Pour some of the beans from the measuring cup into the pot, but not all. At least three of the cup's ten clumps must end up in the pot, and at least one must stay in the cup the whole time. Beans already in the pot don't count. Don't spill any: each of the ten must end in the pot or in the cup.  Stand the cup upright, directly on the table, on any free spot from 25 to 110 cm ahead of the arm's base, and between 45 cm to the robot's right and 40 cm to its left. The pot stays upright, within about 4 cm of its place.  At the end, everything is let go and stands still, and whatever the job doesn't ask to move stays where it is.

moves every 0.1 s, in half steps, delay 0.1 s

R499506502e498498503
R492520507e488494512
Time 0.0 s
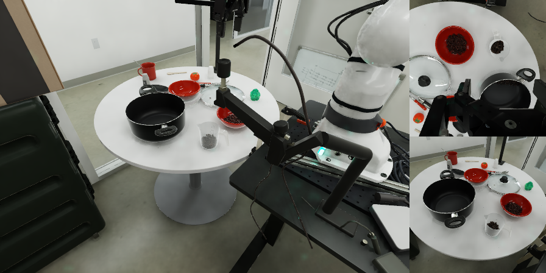C540 R520550422494600499441496419088e620453358

R482542515504498500500e475490527
R471572522506498501500e458484545
R462600526509496501500e440480563
R457626526509494501500e423478578
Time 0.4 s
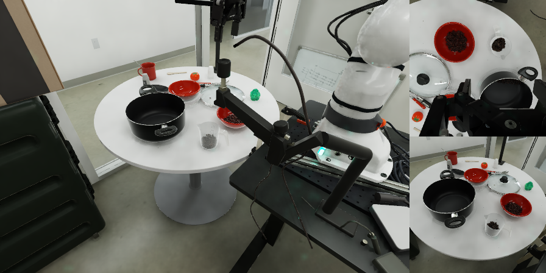C540 R517557424493600502442497418088e615452362

R457644522512494500500e406482586
R459658511511492502500e389486591
R463666499511490502500e377496588
R470668485510488503500e367504585
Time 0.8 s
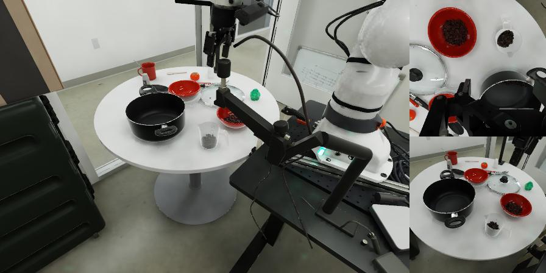C540 R511578426491599507447501415088e602450372

R479666472509488505500e360516578
R489660459508486507500e359526568
R501648450505484507500e362534558
R510634443502484508500e368542548
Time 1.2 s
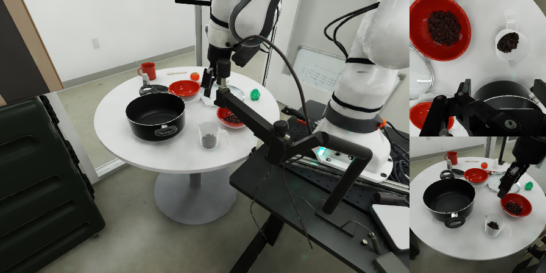C540 R509602420487599510454503411088e584452382

R517616443500486507500e378546535
R520596447500488507500e392546527
R521576452500490507500e408542518
R518556464499492506500e428536512
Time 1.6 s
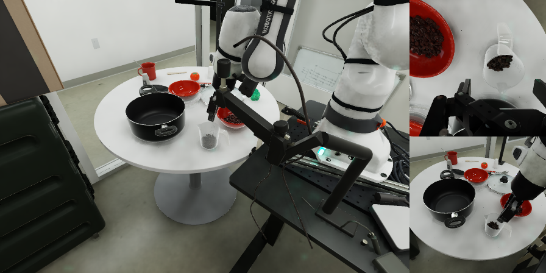C540 R513618411483598509460501408088e568458387

R514536476500494504500e451526509
R506518490e473516503
R499506497
R497500498
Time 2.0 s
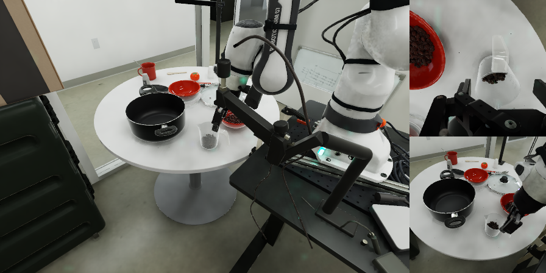C540 R515623408482598508463500407088e562461389

R496496500
R497496501
R497498501
hold
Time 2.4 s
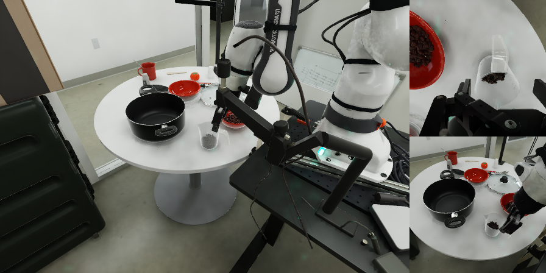C540 R514622408481598508463500407088e561461389

hold
hold
hold
hold
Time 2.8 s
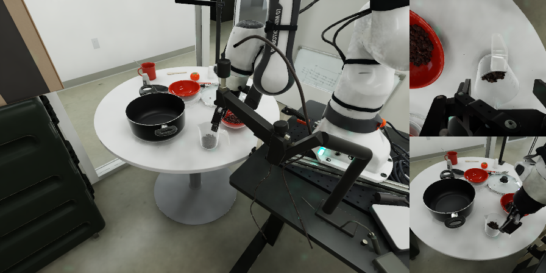C540 R514622408481598508463500407088e561462388

R500524500
R499548502
R497568501
R493580505
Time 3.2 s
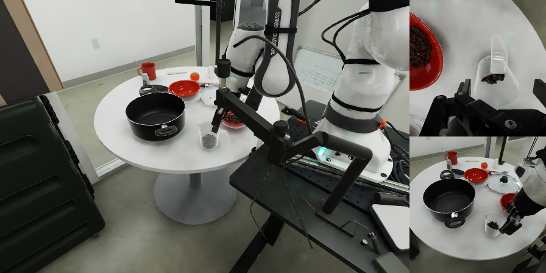C540 R515625408480598508463500407088e557464389

R483576509
R474568513
R462546517
R452528518
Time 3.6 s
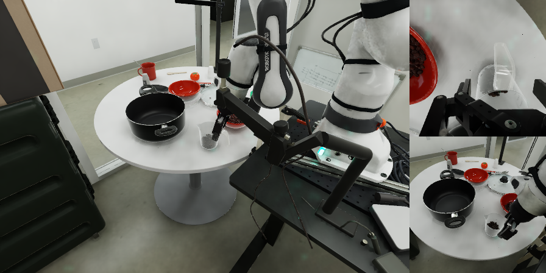C540 R514635409481598508463500407088e548472392

R445512519
R444504516
R455502513
R464502509
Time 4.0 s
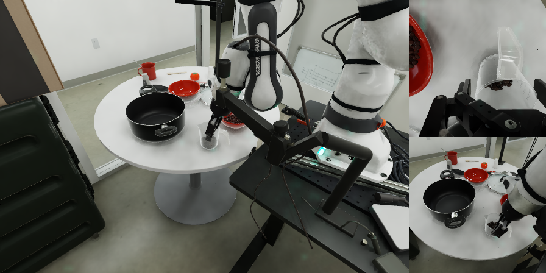C540 R508635411479597509463501407088e545474392

R477504508
R486504504
R494504503
R495504501
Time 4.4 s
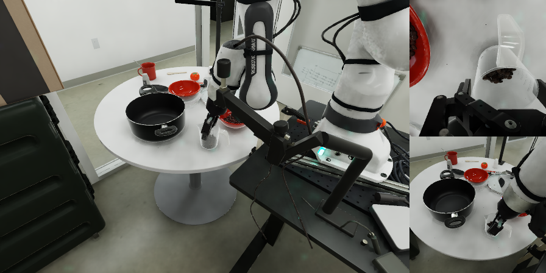C540 R505635412479597509463501407088e545474392

R495504501
R495504501
R494504503
R496502502
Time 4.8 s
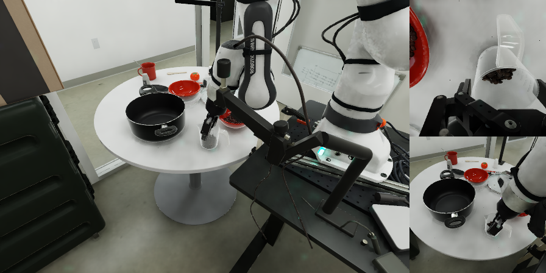C540 R505636412480598508462500407088e546474393

hold
hold
hold
hold
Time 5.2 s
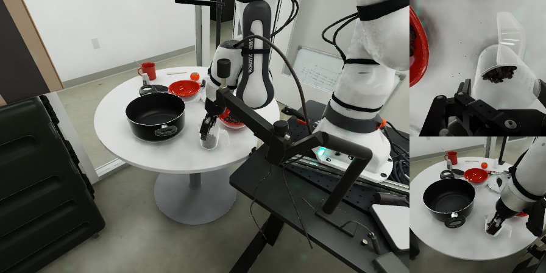C540 R505636412481598508462500407088e546474394

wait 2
R502500501500498500460
R502500501500498500460
R502500501500498500460
R502500501500498500460
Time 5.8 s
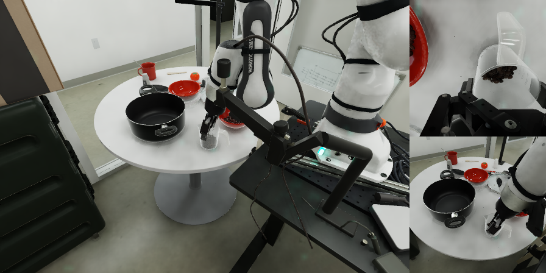C540 R505636412481598508462500407081e546474394

R502500501500498500460
R502500501500498500460
hold
hold
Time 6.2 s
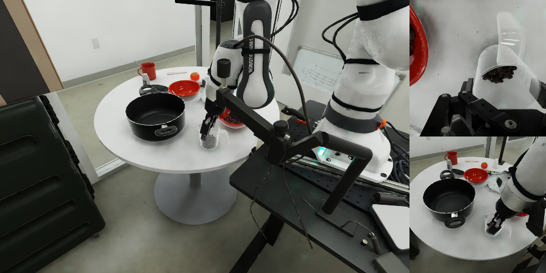C540 R505636412481598508463500407081e546474394

hold
hold
R502482501
R502464501
R505420503499506497490
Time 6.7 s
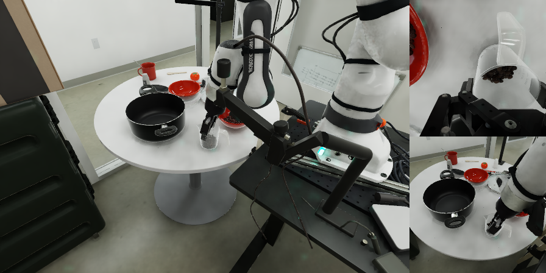C540 R505636412481598507463500407081e548472394

R507374504499512497490
R514338508497524494490
R522318510495536493490
R527330513491550488490
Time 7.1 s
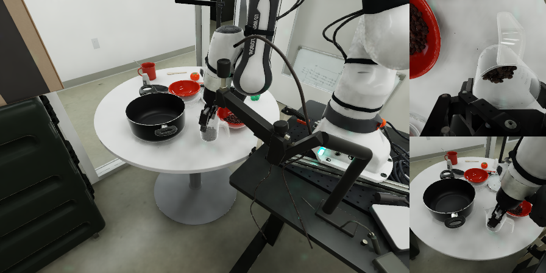C540 R504622414486599507457500410081e561463392

R529352517490560485490
R507392508487562483490
R480424502483564481490
R446450497479566481490
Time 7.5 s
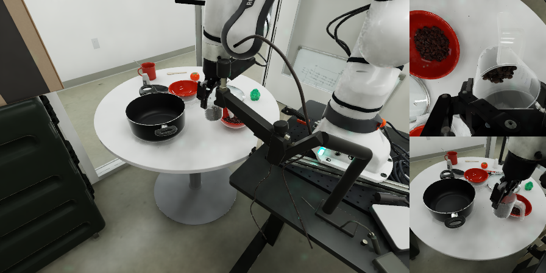C540 R508603419497600504435501424081e578454386

R423466497474566480490
R404478498471566483490
R394488496470566485490
R385494495467568485490
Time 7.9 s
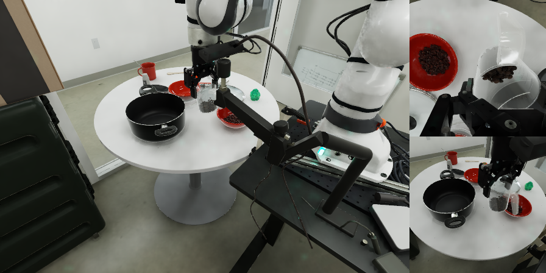C540 R499597420505600492415500447081e576455387

R382498496467568485490
R377500496463566488490
R373498496462566490490
R370498494463566492490
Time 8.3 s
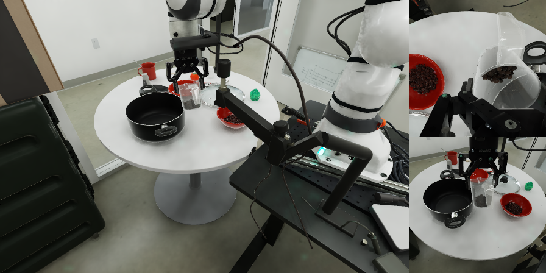C540 R485596421506597475403499474081e567460394

R367496494462566494490
R363496492461566496490
R362494491460564497490
R357494491461564500490
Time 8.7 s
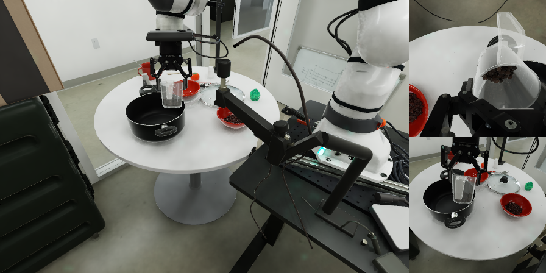C540 R469596423496591459400498505081e559467401

R355492490460564502490
R353492491459564506490
R351490490460564509490
R366492492464558509490
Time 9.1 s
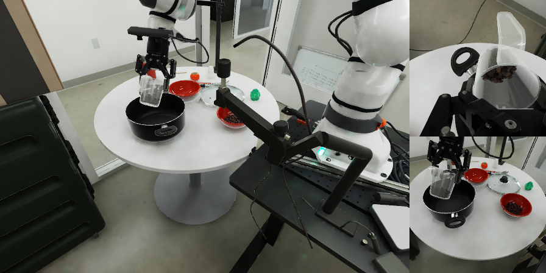C540 R452595424479583448406498533081e553475407

R378492494470552508490
R403494492476540505490
R423494490482530503490
R443494487487522502490
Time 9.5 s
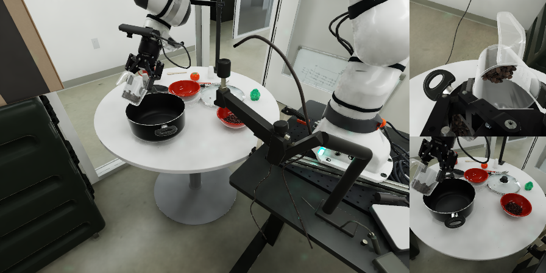C540 R440595425466576444414498550081e550479411

R457494487490516501490
R465494484493512500490
R470494485494512499490
R471496486494512499490
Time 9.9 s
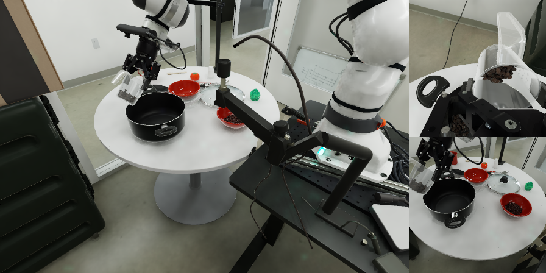C540 R438594425464575444415498552081e549481412

R472496484494510499490
R476498486494508499490
R483500490497506498490
R490502494
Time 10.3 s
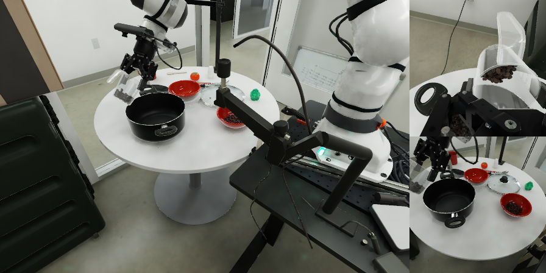C540 R435594423462573443417500556081e549481412

R497502498
hold
hold
R502500504
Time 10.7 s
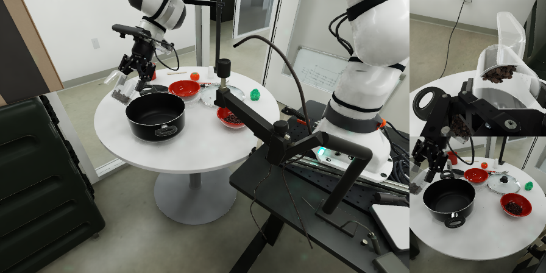C540 R434594423462573443418501557081e548482411

R503500502
R503500502
hold
hold
hold
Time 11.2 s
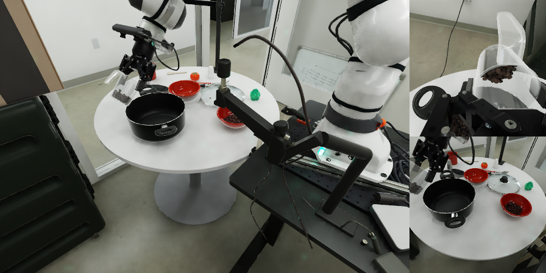C540 R435594423462573444418501557081e548482412

hold
R503500499487498511490
R503504502472498521490
R508510507457498530490
R511516513448496537490
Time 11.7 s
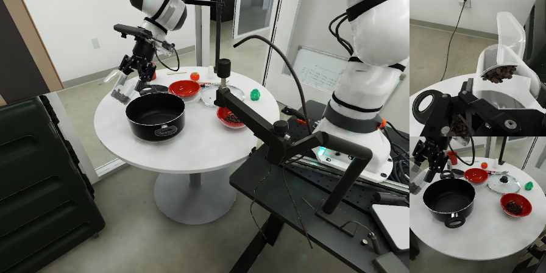C540 R435594422458566438418502557081e549484415

R508520518445498542490
R503518518443498546490
R497514517443498546490
R494510515442498547490
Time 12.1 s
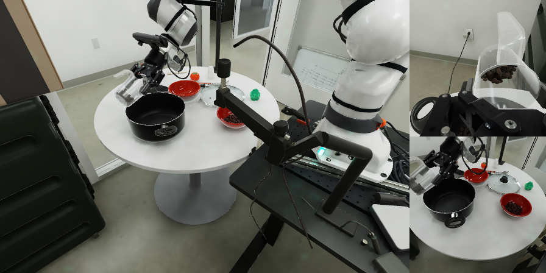C540 R438598424449539424418503557081e551495427

R524492562443500546490
R554476610445500547490
R513482554480502523490
R460496477513502501490
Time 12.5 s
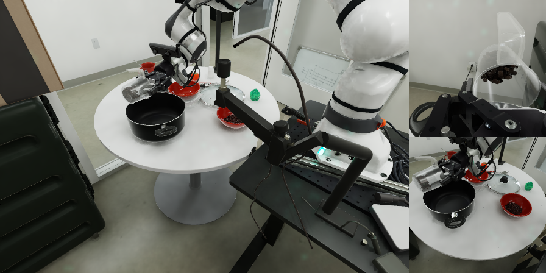C540 R444599434444511418418504557081e553508435

R439488430541498482490
R437474410558492469490
R470464429554492467490
R503462463546494469490
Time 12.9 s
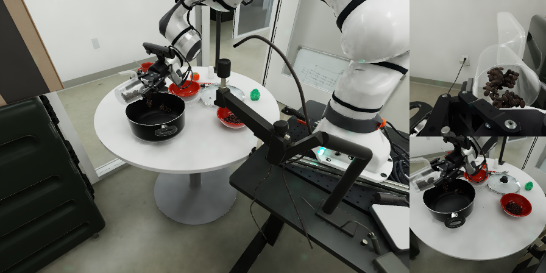C540 R432599425445530422418500557081e551505432

R532476493529496478490
R546494508515498486490
R545508510508500491490
R538516506504500493490
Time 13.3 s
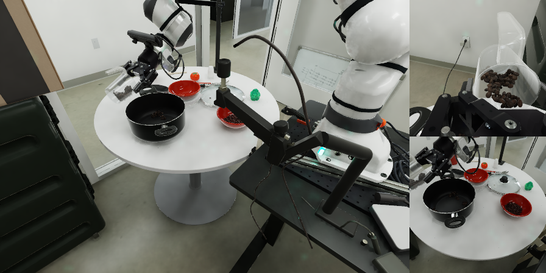C540 R432595424448542426418499557081e549495425

R531512499503498495490
R524504495
R518500497
R511494497
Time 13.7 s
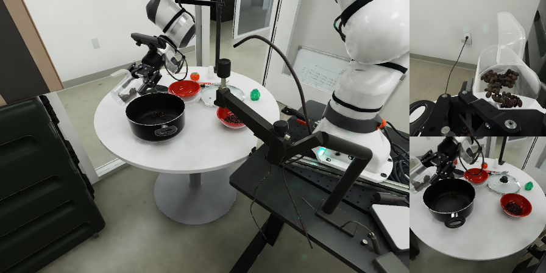C540 R435597424449544426418500557081e550494425

R506492497
R502494497
hold
hold
